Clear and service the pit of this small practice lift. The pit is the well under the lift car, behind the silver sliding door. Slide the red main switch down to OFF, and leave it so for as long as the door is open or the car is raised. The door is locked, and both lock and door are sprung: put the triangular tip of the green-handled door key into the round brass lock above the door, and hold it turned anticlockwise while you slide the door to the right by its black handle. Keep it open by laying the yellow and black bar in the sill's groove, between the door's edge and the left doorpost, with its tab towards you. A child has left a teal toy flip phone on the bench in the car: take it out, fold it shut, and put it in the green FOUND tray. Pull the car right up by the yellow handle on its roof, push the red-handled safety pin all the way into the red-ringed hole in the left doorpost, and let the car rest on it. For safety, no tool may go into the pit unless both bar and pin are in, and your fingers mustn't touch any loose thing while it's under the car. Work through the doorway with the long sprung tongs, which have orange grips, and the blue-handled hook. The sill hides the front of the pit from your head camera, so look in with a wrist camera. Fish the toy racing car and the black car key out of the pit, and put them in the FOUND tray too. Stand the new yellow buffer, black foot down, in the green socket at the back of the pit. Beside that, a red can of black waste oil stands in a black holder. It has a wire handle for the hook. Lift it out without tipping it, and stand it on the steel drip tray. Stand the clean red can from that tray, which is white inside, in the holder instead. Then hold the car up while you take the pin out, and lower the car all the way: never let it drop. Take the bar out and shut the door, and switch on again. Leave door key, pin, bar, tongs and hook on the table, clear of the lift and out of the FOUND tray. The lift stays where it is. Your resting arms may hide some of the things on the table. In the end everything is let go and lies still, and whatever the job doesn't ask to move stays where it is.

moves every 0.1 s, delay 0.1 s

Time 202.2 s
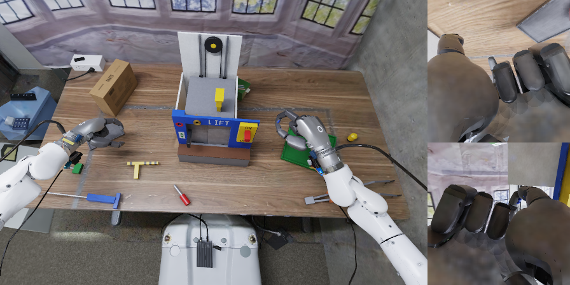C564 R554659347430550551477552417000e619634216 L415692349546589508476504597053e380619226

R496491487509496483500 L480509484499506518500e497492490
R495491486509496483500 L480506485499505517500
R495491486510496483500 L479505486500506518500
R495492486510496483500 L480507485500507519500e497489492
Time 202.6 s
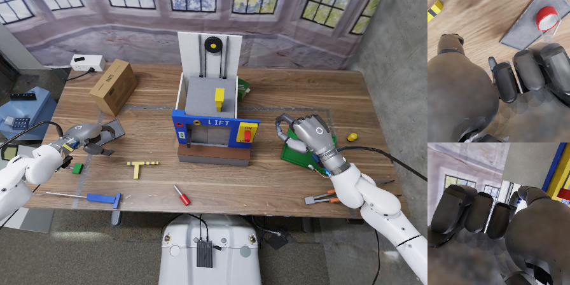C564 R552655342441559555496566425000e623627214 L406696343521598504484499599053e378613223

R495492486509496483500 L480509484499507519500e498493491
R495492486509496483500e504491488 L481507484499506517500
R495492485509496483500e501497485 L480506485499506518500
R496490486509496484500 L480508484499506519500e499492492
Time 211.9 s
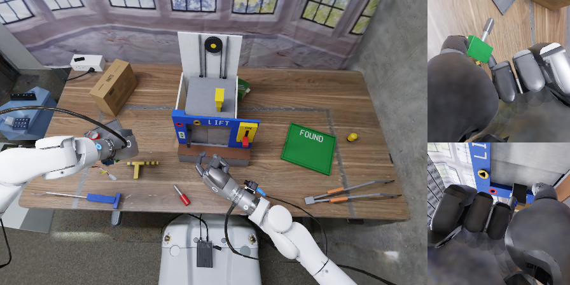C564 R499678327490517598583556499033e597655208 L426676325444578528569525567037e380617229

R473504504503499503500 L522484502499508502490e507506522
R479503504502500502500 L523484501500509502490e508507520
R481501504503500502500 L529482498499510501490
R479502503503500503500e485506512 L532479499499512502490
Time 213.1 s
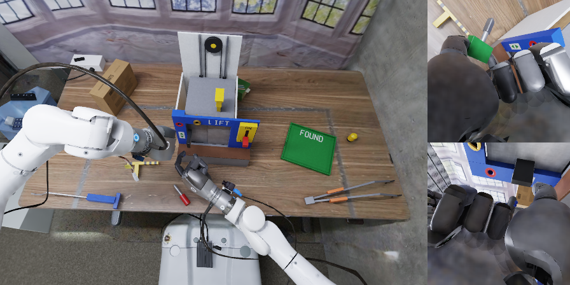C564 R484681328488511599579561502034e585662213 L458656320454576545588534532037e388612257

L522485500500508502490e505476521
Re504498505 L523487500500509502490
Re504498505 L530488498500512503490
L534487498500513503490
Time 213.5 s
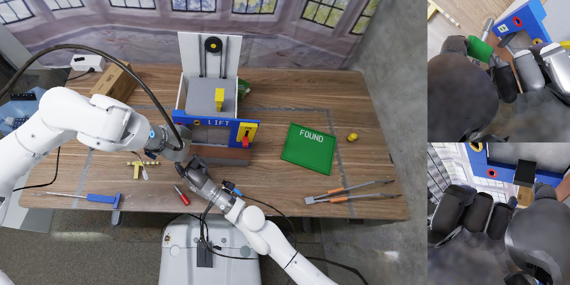C564 R484680329488511599579561503034e585662214 L469650319459576551591537518037e393606267

L533498504500512504490e523482530
L533508509501512506490e526482529
L528512507501511507490
L523512508500508505490
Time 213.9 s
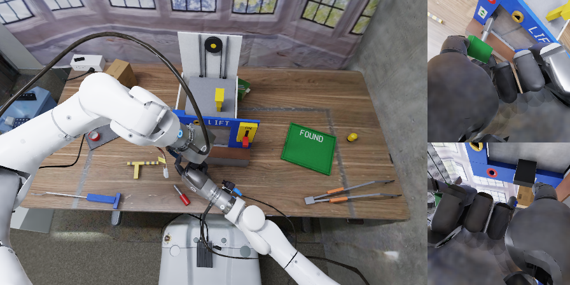C564 R483680329488511599579561503034e586661215 L482650321464573558590543503037e402601278

L515510512500505503490
L511508513501504502490e511486510
L510507510501503502490e507481509
L505504507500502503490
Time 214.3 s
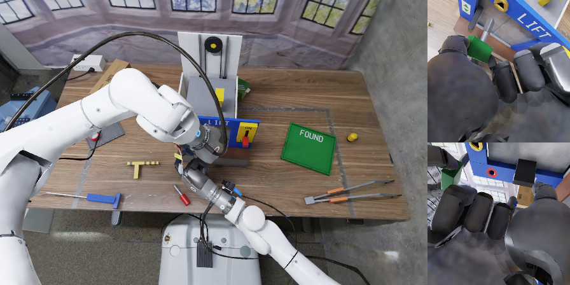C564 R483680329488511599579561503034e586661215 L489654325466571561589546496037e410600284

L503503507
L502501508
L501500508e500488502
L501500508e500486502
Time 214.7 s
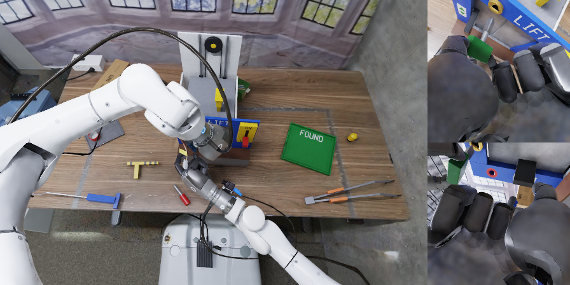C564 R484681329488511599579561503034e586661215 L491656327466571562588548494037e412597286

Re504498504 L499500509
Re504498505 L499501507
L501500503
hold
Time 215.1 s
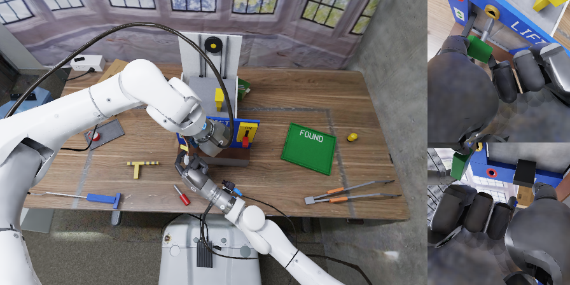C564 R484681329488511599579561503034e587661216 L491656330465571562587548494037e413594287

hold
hold
L498499501500502500490
L495499500498503500490
L496498503
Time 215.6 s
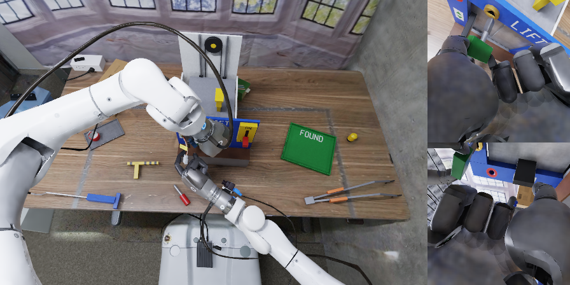C564 R483681329488511599579561503034e587661216 L490656330466571562587548492037e413593287

L498498506
L500498506e500489501
L501499506e500487502
L498499507
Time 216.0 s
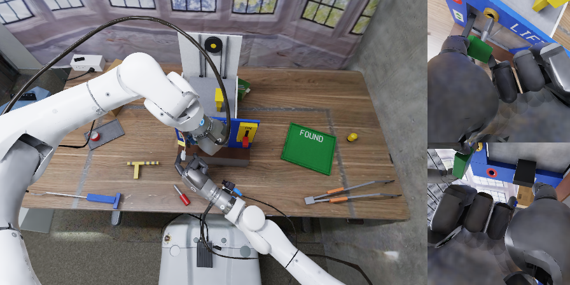C564 R484681329488511599579561503034e587661216 L490656331467572561587548490037e413592287

L498500507
L500499506
Le500495501
hold
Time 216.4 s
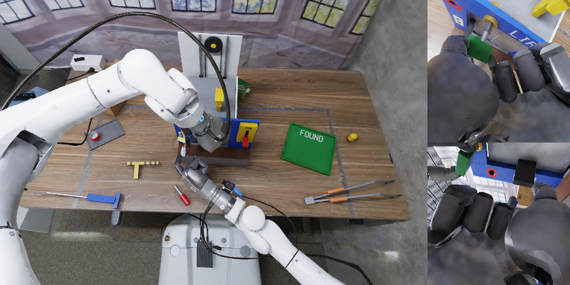C564 R484681329488511599579561503034e587661216 L490656333467572561587548491037e414590287

hold
hold
hold
L500500502
L501500504
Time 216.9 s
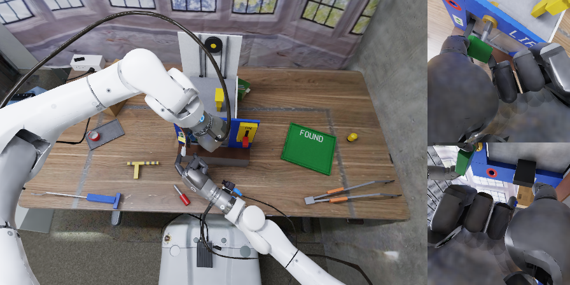C564 R484681329488511599579561503034e587661216 L490656333467572561587548491037e413589287

L501500506500500495490
L501501505500500491490
L501500502499499486490e475507485
L500500499498500482490e470508479
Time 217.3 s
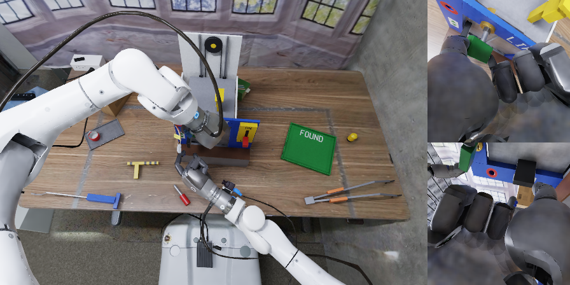C564 R484681329488511599579561503034e587661216 L490656336473574562591540492037e410592285

L500500497498500481490
L500500497498500481490
R499499506 L500500497498500481490
R499499513 L500500497498500480490
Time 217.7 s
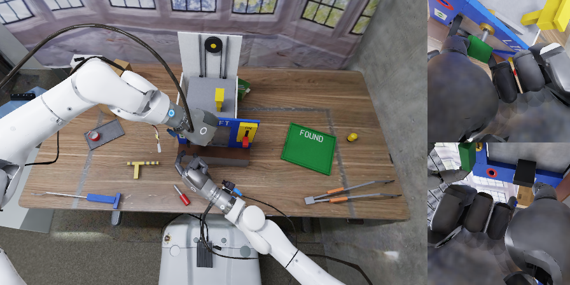C564 R484681329488511599579561503034e587661216 L489656336493580560598515491037e398597276

R498499516 L501501497498500483490
R498499516 L501501497498500487490e486505482
R499499514 L501501497499500490490e490502487
R499499512 L501501497499500492490
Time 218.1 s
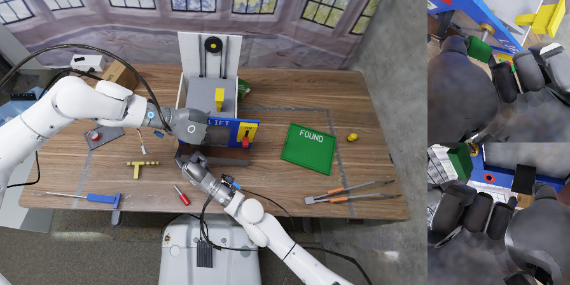C564 R483680334488511599579561503034e585661220 L489656336511580559599493491037e391601267

R499499507 L501501497499500495490
R499499506 L501501498499501495490
R499500507 L501501498499501493490
R499500508 L501501498498500491490
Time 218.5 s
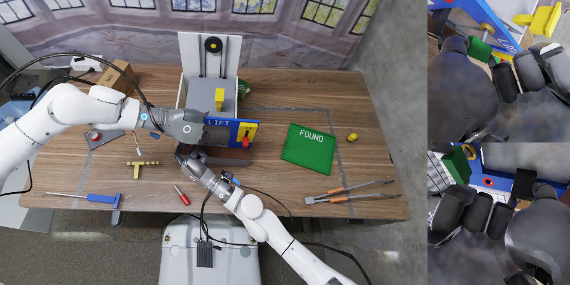C564 R483680337488511599579561503034e584661222 L489656336518579559598485491037e389603264

R499500508 L502501498499500491490
R500500506 L502501498499500494490
R500499503 L502501498499500493490
L502501498499501490490
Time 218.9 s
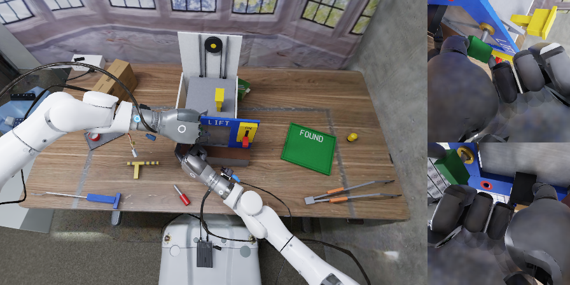C564 R483680340488511599579561503034e583661224 L489656336525577558596475491037e387604260

L502501498499501493490
L502501498499500497490
L502500498
L502500497
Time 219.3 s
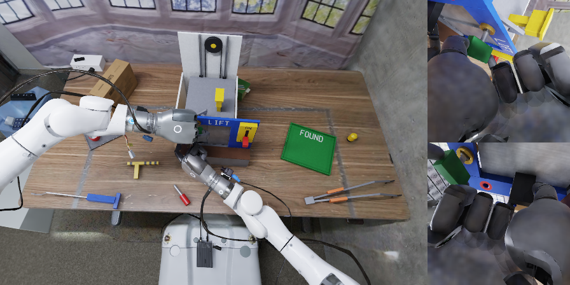C564 R483680340488511599579561503034e583661224 L489656336531576557594468491037e386605258

L502500497
L502501498
L502500498
L502500498
L502500498
L502500498
L502500498
L502500498
L502500498
R500501500500500500465 L502500498
R500501500500500500465 L502500498
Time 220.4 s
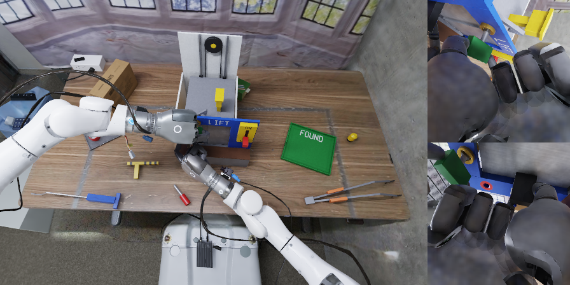C564 R483680340488511599579561503026e583661224 L489656336531576558594468492037e386606258

R500500500500500501485 L502500498
R500500500500500501485 L502500498
R500500500500500500485 L502500498
R503500500 L502500498
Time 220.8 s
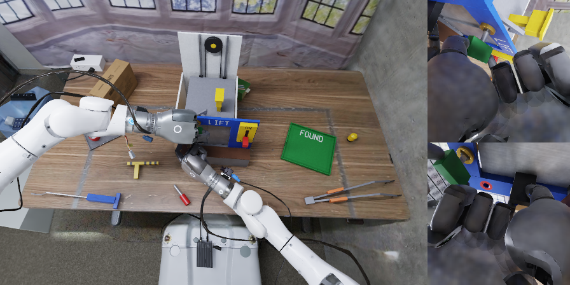C564 R483680340488511599579561503018e583661224 L489656336531576558594468492037e386606258

R506500500 L502500498
R518500499 L502500498
R528500498 L502500498
R535500498 L502500498
R538500498 L502500498
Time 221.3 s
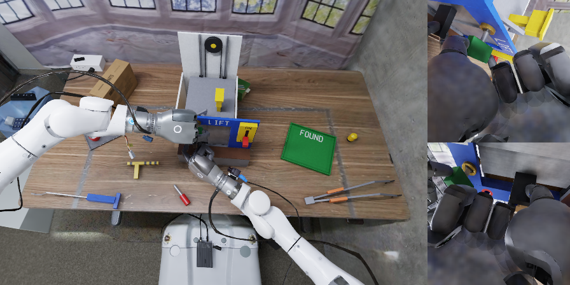C564 R490680339488511599579561503018e588660222 L489656336531576558594468492037e386606258

R533500498 L501500498
R532500498 L501500498
R531500498 L502500498
R528500498 L502500498
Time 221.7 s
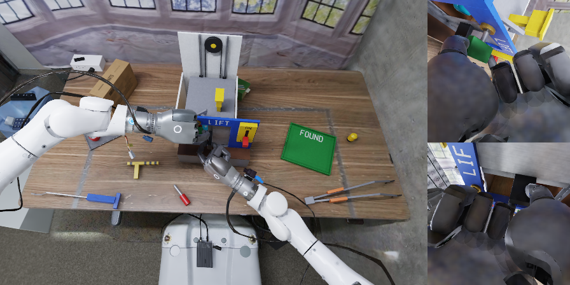C564 R503680338488511599579561503018e595657219 L489656336531576558594468492037e386606258

R522500499 L501500498
R515500499 L501500498
R513500499 L502500498
R512500500 L502500498
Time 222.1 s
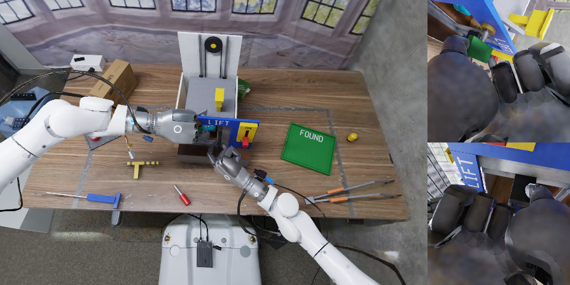C564 R510680338488511599579561503018e599654217 L489656336531576558594468492037e386606258

R511500500 L501500498
R510500500 L501500498
R510500500 L501500498
R510500500 L501500499
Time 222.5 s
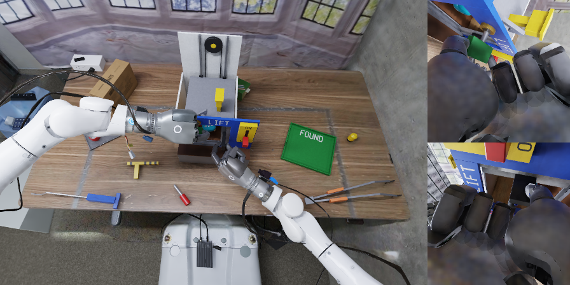C564 R513680337488511599579561503018e601653217 L489656336531576558594468492037e386606258

R511500500 L501500499
R508500500 L501500498
R505500500 L501500498
R503500500
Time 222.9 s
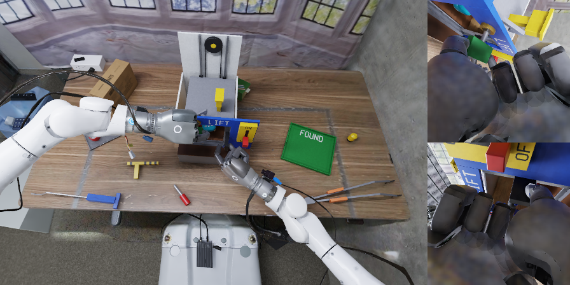C564 R516680337488511599579561503018e602652216 L489656336531576558594468492037e386606258

R503500500
hold
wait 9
L501500493
L501500488
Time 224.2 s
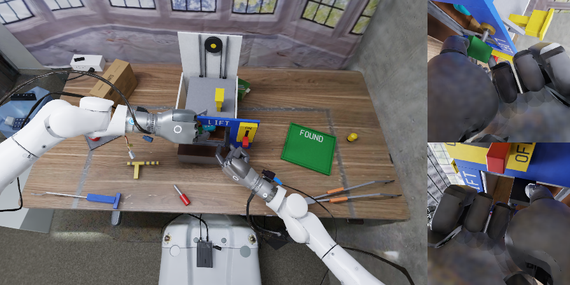C564 R516680337488511599579561503017e602652216 L489656336531576558594468492037e386605257

L498502480
L495504474
L485513479501499502490
L472522491501497504490
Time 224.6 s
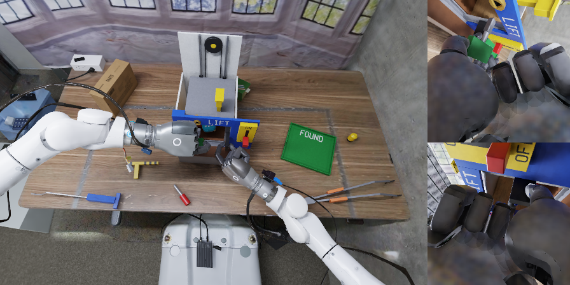C564 R516680337488511599579561503017e602652216 L489657326533576556594466490037e383604252

L475520497501497503490
L475521502501496503490
L472525505501496504490
L468529506501496504490
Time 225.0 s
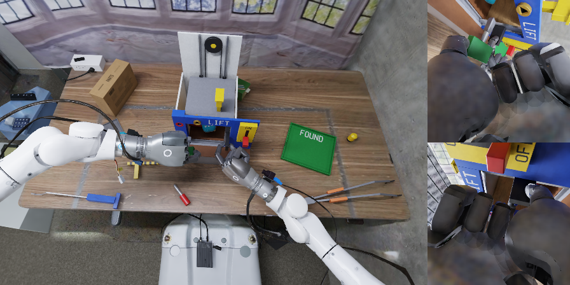C564 R516680337488511599579561503017e602652216 L481665323530576557595469492037e380603246

L475522507501497503490e498506491
L474522507500497503490e499507491
L471523508501496503490
L467528509502495504490
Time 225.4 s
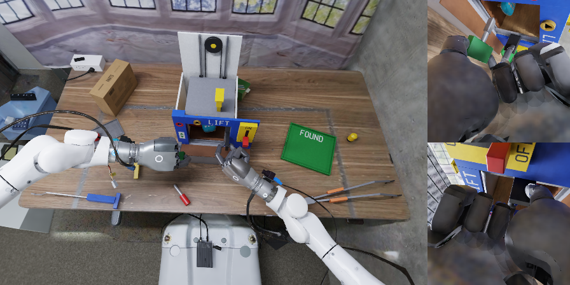C564 R516680337488511599579561503017e602652216 L473674323527577558596471493037e379605242

L473521507501497504490
L474522508500497504490
L472524513501496505490
L469530513501495506490
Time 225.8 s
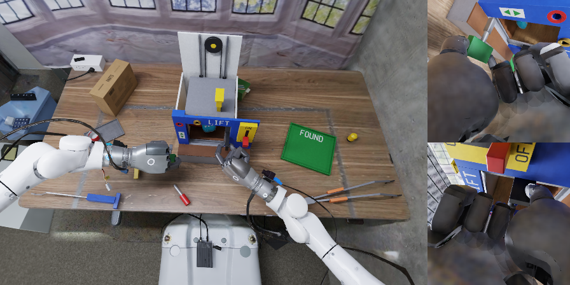C564 R516680337488511599579561503017e602652216 L464683325523577559597475496037e379606241

L478519509501496504490
L482517516500496505490
L481520527500495507490e508517511
L478523533500494508490e511520514
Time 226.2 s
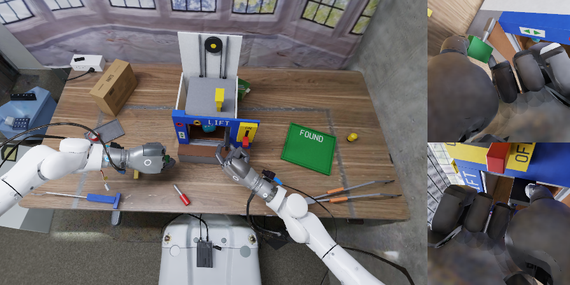C564 R516680337488511599579561503017e602652216 L458692328516579559598480499037e380609242

L484512524501495505490
L486510526500495505490
L485514533499495507490
L484517539499494508490
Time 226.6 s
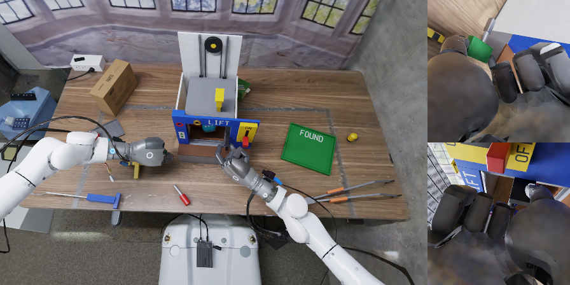C564 R516680337488511599579561503017e602652216 L454698337508581558599487504037e384615247

L486511530500495506490
L487513528500495505490
L485517530499494506490
L486516528499495506490
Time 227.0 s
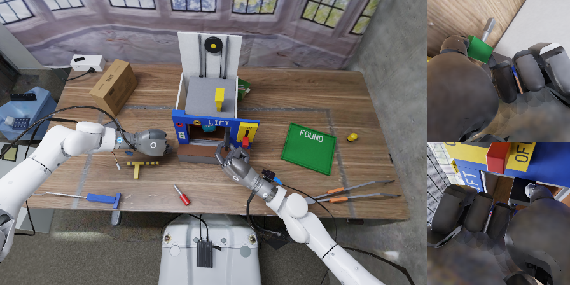C564 R516680337488511599579561503017e602652216 L452705347500583556599494510037e390619255

L487511523500496505490
L489511517500496503490
L490512513500497503490
L489512510500498503490
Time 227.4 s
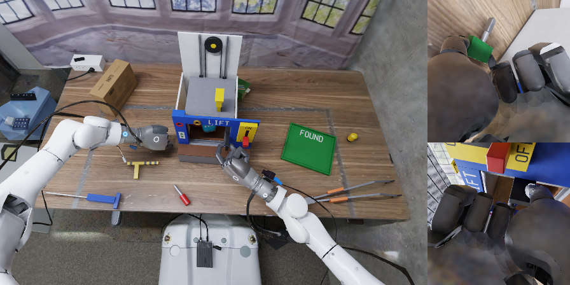C564 R516680337488511599579561503017e602652216 L450710354494583555599498513037e395621261

L490508510
L490507509501498502490
L491505508501498502490
L491506506
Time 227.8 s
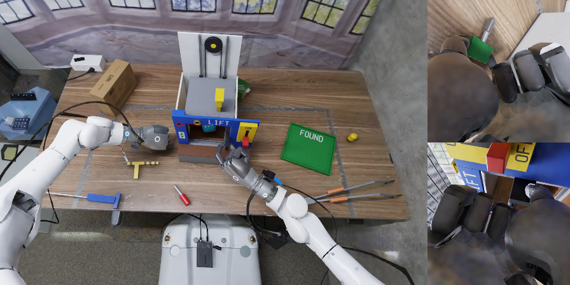C564 R516680337488511599579561503017e602652216 L450713355493584554599499514037e398623263

L491507506
L491507505
L491504504
L492502504
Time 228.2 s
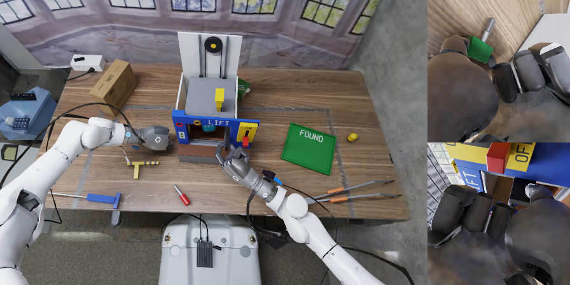C564 R516680337488511599579561503017e602652216 L450715356493584554599499514037e399624264

L492501504
L491501504
L491500504
L491500505
L492500504
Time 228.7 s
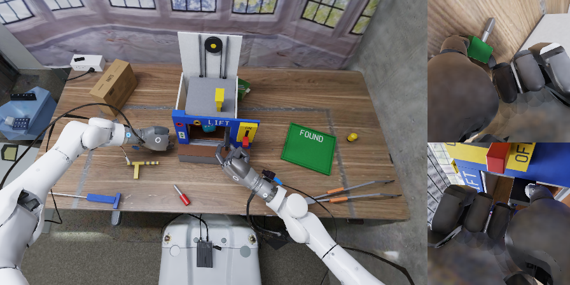C564 R516680337488511599579561503017e602652216 L449716356493584554599500514037e399624264

L495499503
L497499502
L499499501
hold
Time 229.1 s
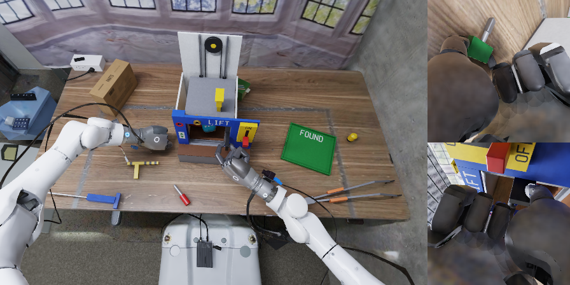C564 R516680337488511599579561503017e602652216 L448716357491583555599500515037e399623264

hold
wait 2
L500500500500500500519
L500500500500500500519
L500500500500500500516
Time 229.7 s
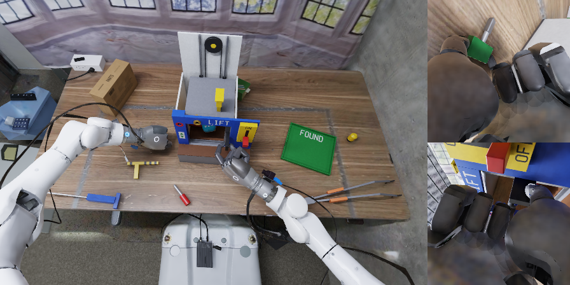C564 R516680337488511599579561503017e602652216 L448716357491583555599501515043e399623264

hold
hold
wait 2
L500491492
L501482484500499500500
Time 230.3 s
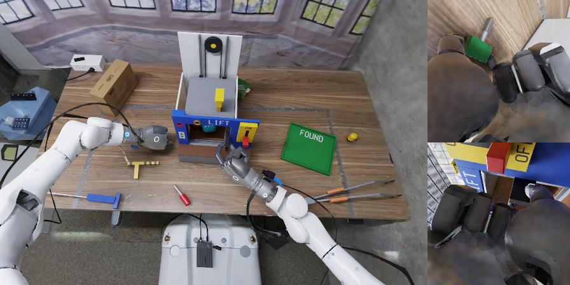C564 R516680337488511599579561503017e602652216 L448715356491583555599501515050e397623262

L501474472501498501500
L501470463502498502500
L500470455502498503500
L500471452502498503500
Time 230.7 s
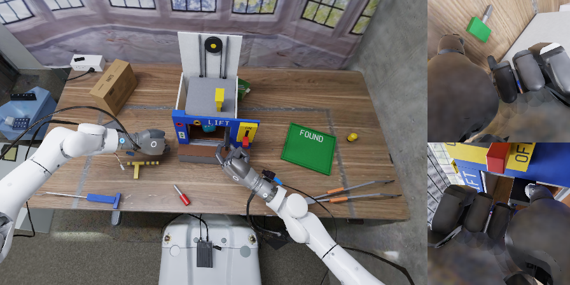C564 R516680337488511599579561503017e602652216 L447704345487582556598502520050e387618252

L496480456503500502500
L493489461504502502500
L493497473
L489508478503505500500
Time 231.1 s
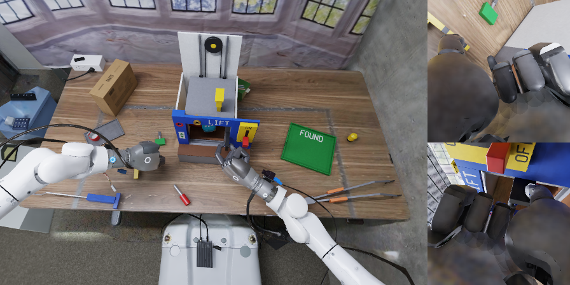C564 R516680337488511599579561503017e602652216 L445697330484579559598504521050e378607237

L482516480505508499500
L482519479502506499500
L483519480503504499500
L483516483506505500500
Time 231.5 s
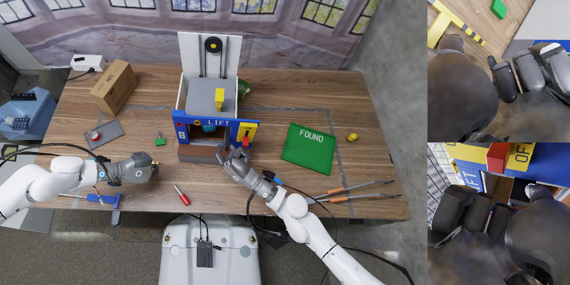C564 R516680337488511599579561503017e602652216 L439701324491575566599501512050e376603231

L482516481504504500500
L486512485503503499500
L490508491502502500500
L492505492502501500500
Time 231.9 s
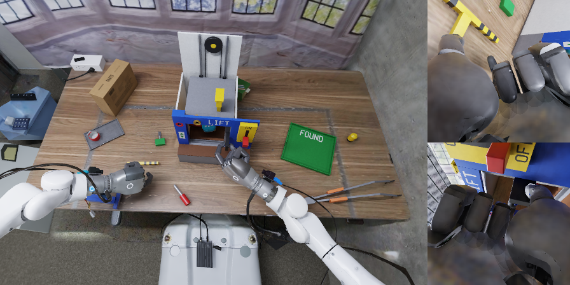C564 R516680337488511599579561503017e602652216 L434706318496570571600500506050e376605224

L494503492503501500500
L494504491503501500500
L495503492
L494503493502501500500
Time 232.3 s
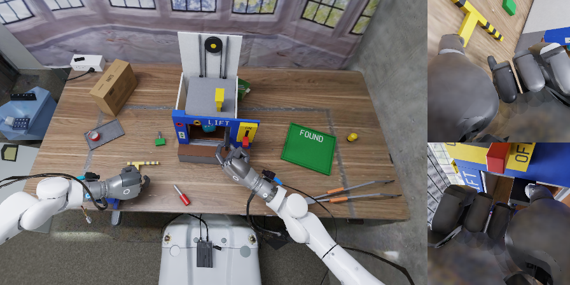C564 R516680337488511599579561503017e602652216 L432707315497567574600500505050e376604220

L494502493
L494504492501501501500
L496502495e501508488
L498501497e501509490
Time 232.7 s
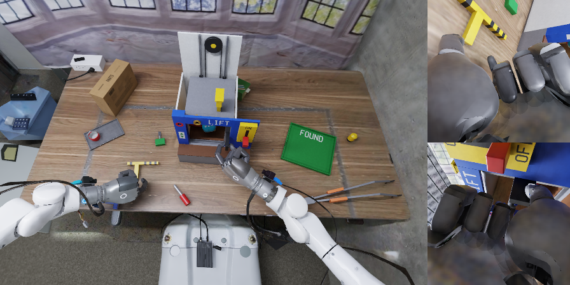C564 R516680337488511599579561503017e602652216 L429707313497565576600501503050e376604218

hold
hold
hold
hold
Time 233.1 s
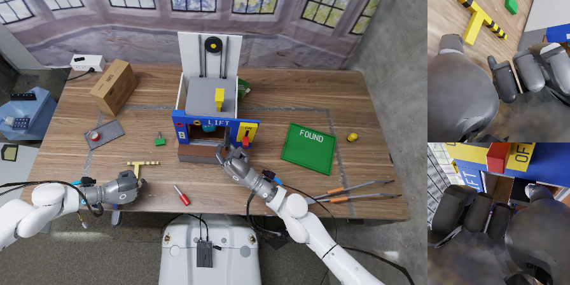C564 R516680337488511599579561503017e602652216 L429707313497565576600501503050e376607216

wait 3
L500506507501500500485
L500512513501500500485
L501513515500500499495e508537498
L501510515e509534498
